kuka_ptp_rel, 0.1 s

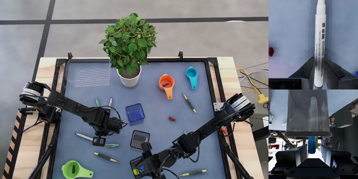R joints 33 111 61 23 9 4, -264 1 121, -35 82 -45, -92 -39 1, 38. L joints -14 102 57 -46 0 -7, -65 180 20, 1 0 -100, -99 12 -1, 11. Camera -295 29 1035, 41 -1 -91, -1 -100 1

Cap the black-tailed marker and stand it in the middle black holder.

R: PTP_REL {A1 -0.12, A2 -3.28, A3 -1.22, A4 -1.96, A5 -0.07, A6 -0.12}
L: PTP_REL {A1 -0.02, A2 -2.46, A3 0.59, A4 0.62, A5 0.09, A6 0.03}
L: GRIP(0.0)
